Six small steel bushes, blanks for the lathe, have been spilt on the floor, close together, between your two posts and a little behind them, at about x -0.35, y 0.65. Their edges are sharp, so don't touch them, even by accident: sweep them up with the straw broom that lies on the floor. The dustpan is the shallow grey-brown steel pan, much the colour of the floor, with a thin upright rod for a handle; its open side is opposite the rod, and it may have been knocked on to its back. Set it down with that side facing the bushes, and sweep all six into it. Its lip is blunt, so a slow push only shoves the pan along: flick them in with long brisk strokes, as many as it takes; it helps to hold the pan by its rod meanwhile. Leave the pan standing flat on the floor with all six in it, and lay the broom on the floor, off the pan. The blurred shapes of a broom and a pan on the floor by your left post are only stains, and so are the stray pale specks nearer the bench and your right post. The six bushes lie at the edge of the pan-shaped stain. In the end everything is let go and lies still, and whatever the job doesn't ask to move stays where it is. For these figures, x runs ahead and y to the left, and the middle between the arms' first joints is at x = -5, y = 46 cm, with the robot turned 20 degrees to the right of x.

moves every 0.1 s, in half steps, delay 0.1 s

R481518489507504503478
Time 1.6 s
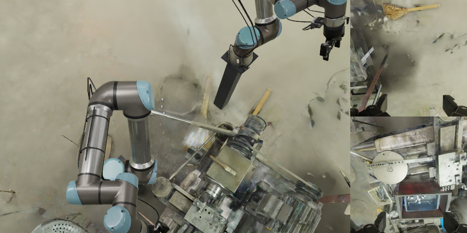C572 R485795219535588468572497570088 L679795417533588467569502573087

R462534478515508505478
R431562464527514508478
R405582454536520512490
R370604453549526514485
R343622454558530513500
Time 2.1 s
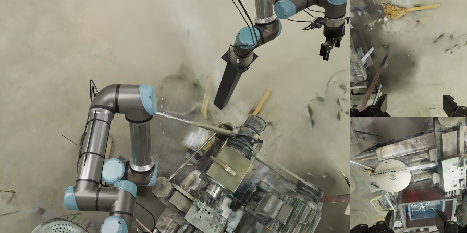C572 R478801215531592474575493565066 L679795417533588467569502573087

R316636468570532510500
R298644484578534507500
R285644506583534501500
R278640527586534496500
R275632548585536489500
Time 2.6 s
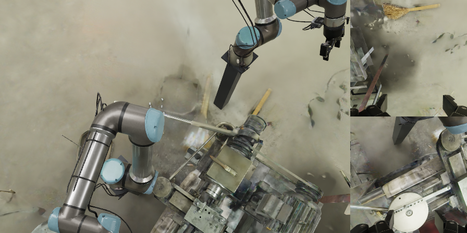C572 R451822211524597504586477546066 L679795417533588467569502573087

R272626564580536484500
R272618578572540478500
R274612589562542476500
R278610602551544475500
R284610614542546475500
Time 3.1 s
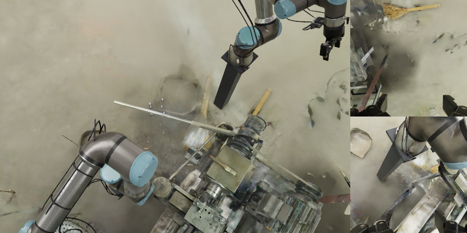C572 R413842220537585537589456512066 L679795417533588467569502573087

R292612626532550479500
R298614636524552482500
R308618649517554488500
R317620658510556492500
R332620673507556494500
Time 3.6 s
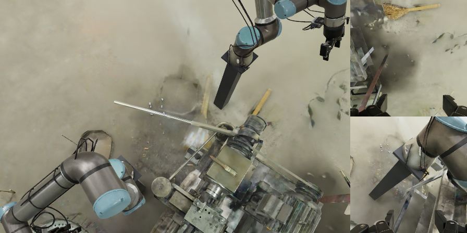C572 R385857237553576537584448484066 L679795417533588467569502573087

R344620684507554494500
R360620697505552494500
R376622707505552494500
R394624715503550493500
R410624723502548492500
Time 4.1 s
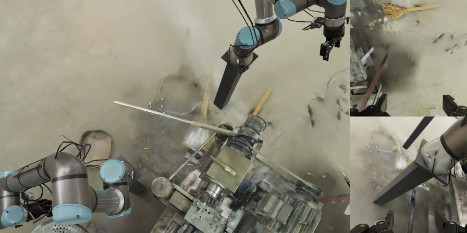C572 R359877268565573522574447458066 L679795417533588467569502573087

R432626728500546491500
R448628732498544490500
R467632734498542490500
R479634735498542490500
R488636735497538492500
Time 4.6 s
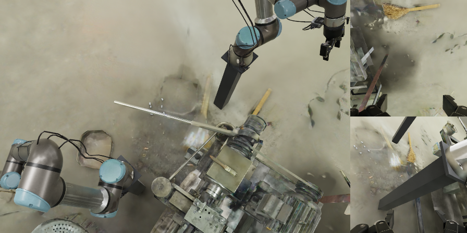C572 R349896302572570505559444442066 L679795417533588467569502573087

R495640734497536492500
R496644732499530493500
R497646730499526493500
R493652728502522496500
R492656726502518496500
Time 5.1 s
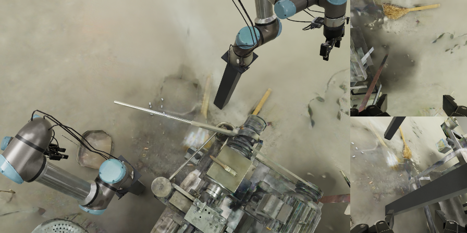C572 R348915333574567493547441434066 L679795417533588467569502573087

R485660722505514498500
R481666718508510497500
R472672712510504498500
R466678707512502499500
R466690693513502501500
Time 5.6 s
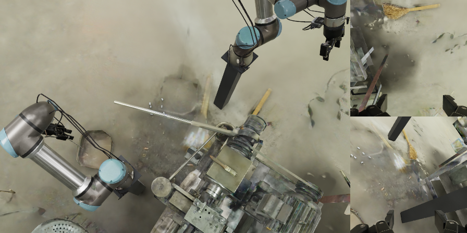C572 R344941370574566491542443429066 L679795417533588467569502573087

R466700683514504504500
R473716664513508510500
R480728647513514515500
R490742626511520523500
R499752607513526528500
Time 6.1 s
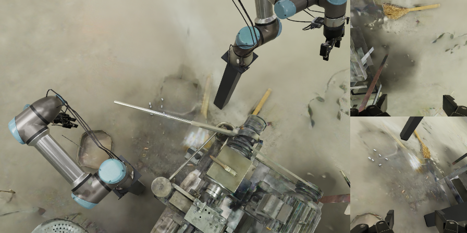C572 R339973395571570493542450424066 L679795417533588467569502573087

R504760588512532536500
R508766572514536542500
R509770557514540551500
R507772547513544557500
R503772537515548568500
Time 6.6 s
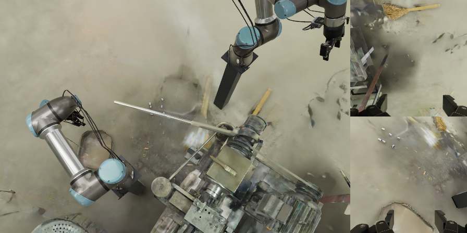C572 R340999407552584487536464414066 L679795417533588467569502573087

R497770530517550578500
R492748523519550584500
R489728519520548584500
R490688513522540581500
R491654509521536574500
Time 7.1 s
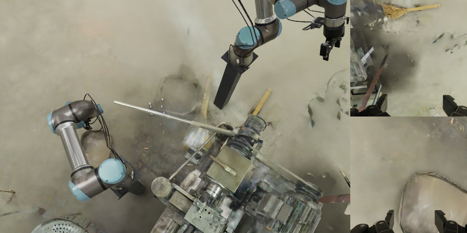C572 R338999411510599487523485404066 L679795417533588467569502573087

R494616504520528562500
R496588498518522552500
R499556497512516536500
R501534498509510524500
R501518498505506513500
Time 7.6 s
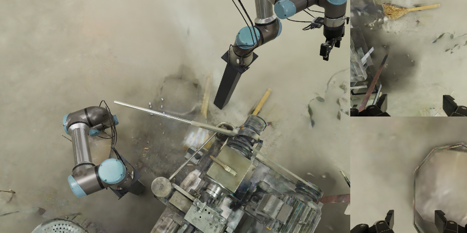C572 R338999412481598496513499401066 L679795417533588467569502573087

R501510498502502505500
R501506498
R501504498
hold
hold
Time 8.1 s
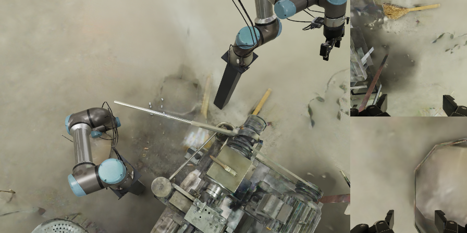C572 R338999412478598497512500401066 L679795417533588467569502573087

hold
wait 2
R499522497500500500473
R496544494500502500473
R493568492500502500473
R489584490
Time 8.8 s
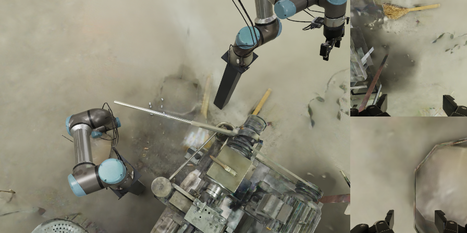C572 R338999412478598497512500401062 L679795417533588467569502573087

R485594491500500500480
R482598492
R483588494
R483576494
R486552496
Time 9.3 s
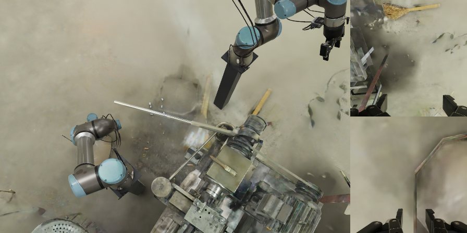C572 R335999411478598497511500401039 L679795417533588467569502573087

R491532496
R495514497500500500461
R496504498500500500461
R498496499500500500461
R498492499
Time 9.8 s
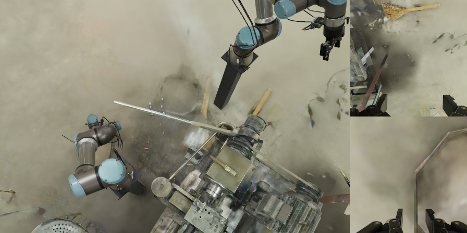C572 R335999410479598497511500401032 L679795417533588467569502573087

R498490499500500500468
R496484505502500501483
R496488505502500501493
R496490505502500501493
R495492506502500501493
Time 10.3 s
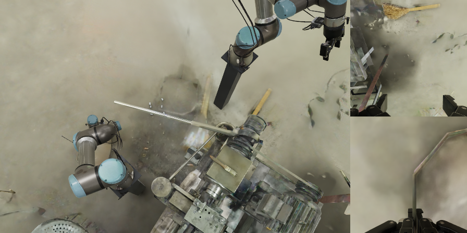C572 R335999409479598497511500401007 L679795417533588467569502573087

R495492506
R495494506
R495494506
R496496505
R498496504
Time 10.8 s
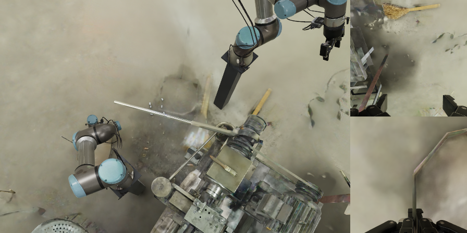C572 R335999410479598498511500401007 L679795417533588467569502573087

hold
hold
hold
hold
hold
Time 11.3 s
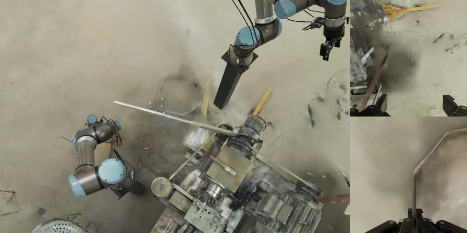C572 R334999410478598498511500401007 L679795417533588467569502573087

R501486498496500500493
R501468498494500499493
R514452489489516499493
R529440480487532499493
R550450468489558499493
R567462456491576500493
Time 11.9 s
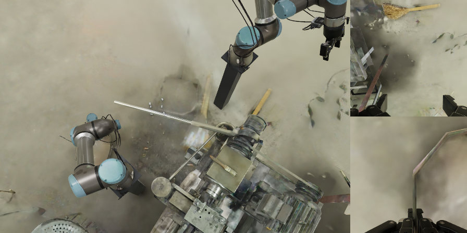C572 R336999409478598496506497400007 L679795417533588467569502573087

R579476448493592501493
R586486443496600500493
R590492443497606501493
R591496441499608502493
R593498442499610502493
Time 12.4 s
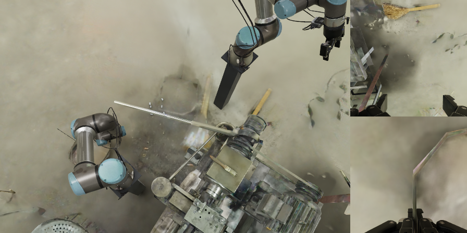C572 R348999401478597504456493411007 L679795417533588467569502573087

R592500439500610500493
R595504434499610502493
R595502434500610500493
R594502435500610500493
R594502435500610500493
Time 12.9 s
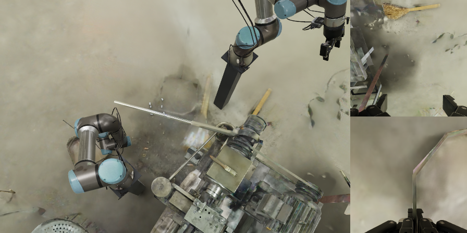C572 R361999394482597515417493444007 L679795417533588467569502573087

R593502437500610500493
R595502438500610500493
R595502438499608502493
R596502441499608502493
R598502442500608500493
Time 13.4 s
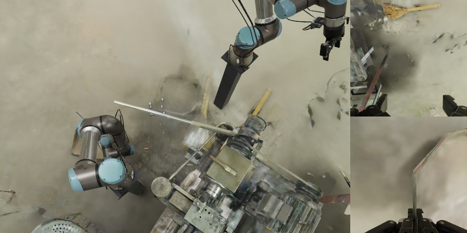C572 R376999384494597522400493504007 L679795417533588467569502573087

R597502443500610500493
R599502444500610500493
R598502446500610500493
R599502449500610500493
R600502450500610500493
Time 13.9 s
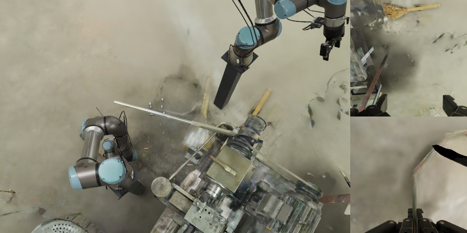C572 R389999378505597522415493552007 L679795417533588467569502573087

R600502451500610500493
R601502452500610500493
R601502454500610500493
R602502455500610500493
R604502456498610499493
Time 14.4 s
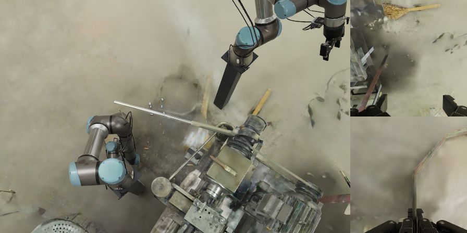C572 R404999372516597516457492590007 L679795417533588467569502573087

R604502456498610499493
R607502459498610499493
R608502462499610497493
R615502471501610498493
R619502476501610498493
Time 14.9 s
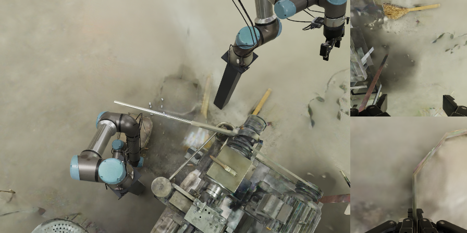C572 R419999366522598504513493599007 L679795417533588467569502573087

R632504491500604500493
R645506505500598500493
R642516522500578500493
R635526536500560500493
R601538534501538498493
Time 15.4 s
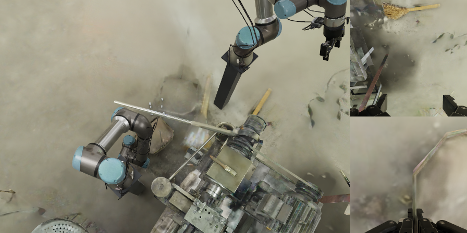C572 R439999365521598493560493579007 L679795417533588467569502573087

R570548526501522498493
R540540514499512497493
R519530502498506499493
R510518498
R504510495
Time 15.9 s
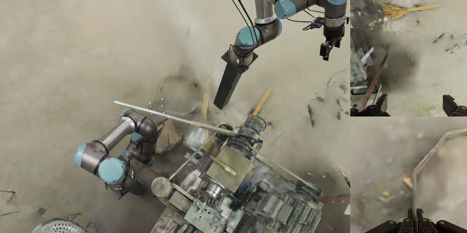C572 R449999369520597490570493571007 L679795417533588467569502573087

R503506495
R501504494
R500502496
hold
hold
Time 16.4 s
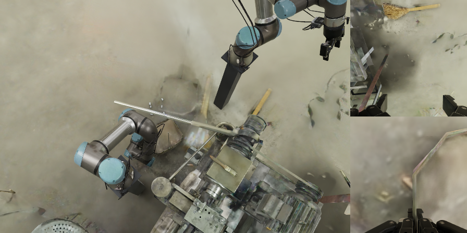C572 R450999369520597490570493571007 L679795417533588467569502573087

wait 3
R500502500
R500504500
R500506500
R500508500
R500508500
R500508500
R500506500
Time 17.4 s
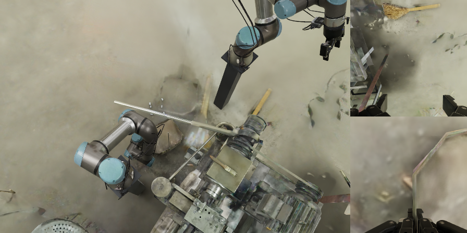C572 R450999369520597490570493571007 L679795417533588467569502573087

R500506500
R500506500
R500506500
R500506500
R500506500
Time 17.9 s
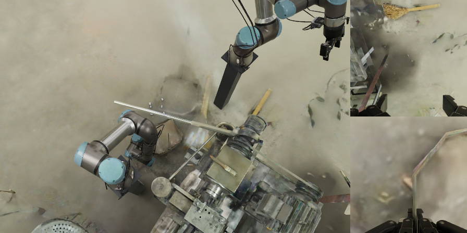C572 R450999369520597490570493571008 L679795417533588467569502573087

R500504500
R500504500
R500504500
R500504500
R500506500
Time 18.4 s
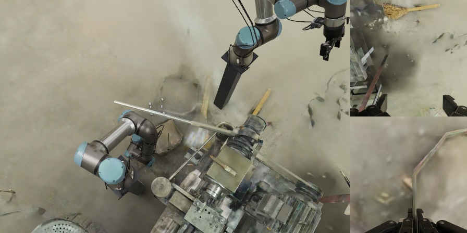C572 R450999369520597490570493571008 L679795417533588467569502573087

R500506500
R500504500
R500504500
R500500500
hold
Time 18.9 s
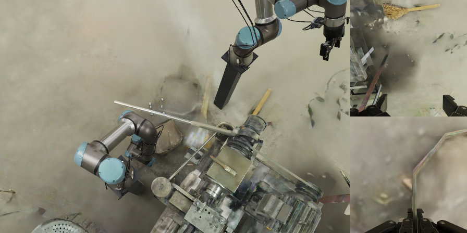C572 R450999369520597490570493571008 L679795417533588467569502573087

R498498499
R497496501
hold
hold
hold
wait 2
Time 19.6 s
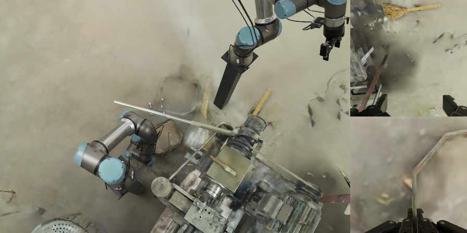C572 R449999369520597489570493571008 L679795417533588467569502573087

hold
hold
hold
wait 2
R501502498500500500536
R501502498500500500536
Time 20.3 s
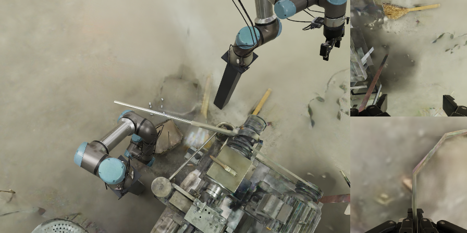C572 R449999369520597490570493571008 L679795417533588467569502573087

R501502498500500500536
R501502498500500500536
R499502497500500500532
R498502495500500500516
R497502497
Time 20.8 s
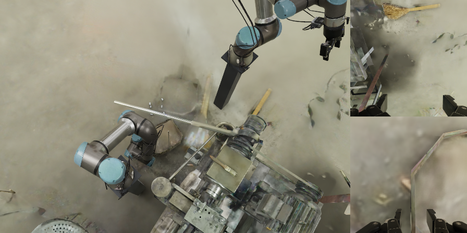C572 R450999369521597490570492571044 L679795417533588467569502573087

R497500497
hold
hold
hold
hold
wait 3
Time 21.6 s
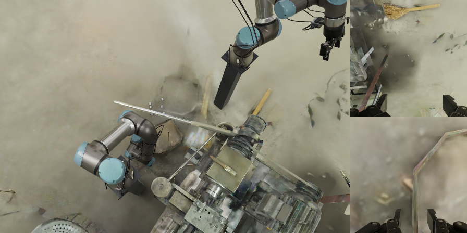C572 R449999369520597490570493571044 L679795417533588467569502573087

hold
R497484507500500500509
R490470513500500500509
R475450530500500500509
R459436545500500500509
R426442565500496500505
R398452578500492500500
